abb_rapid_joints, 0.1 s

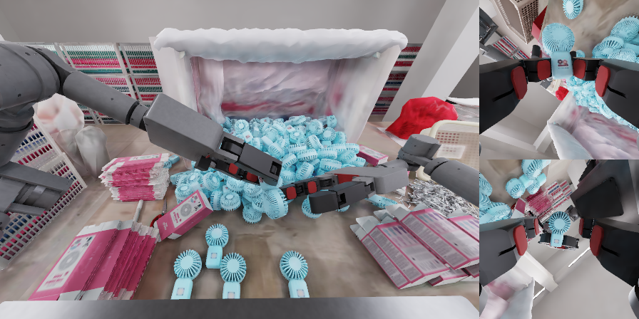R joints -13 46 15 -51 -10 -104 -57, 417 -158 229, -34 94 2, -76 -29 58, 106. L joints -10 77 -37 -92 -104 70 133, 430 -82 282, 4 -84 -54, 70 41 -58, 15. Torso joints 325. Base. Head 0 35. Camera 129 -2 556, 82 -1 -58, -1 -100 0
T_ROB_R: MoveAbsJ [-13.0,46.1,14.5,-50.7,-10.3,-104.1,-56.6], vmax, fine, tool0;
T_ROB_R: g_MoveTo 106.0;
T_ROB_L: MoveAbsJ [-9.9,77.1,-36.6,-92.2,-103.9,70.3,133.2], vmax, fine, tool0;
T_ROB_L: g_MoveTo 15.2;
Set_torso [325.3];
Set_base [0.0,0.0,0.0];
Set_head [0.0,35.0];

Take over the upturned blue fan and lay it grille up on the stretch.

T_ROB_R: MoveAbsJ [-13.0,46.1,14.9,-50.9,-10.3,-104.1,-56.6], vmax, fine, tool0;
T_ROB_L: g_MoveTo 5.9;
Set_head [0.0,34.9];
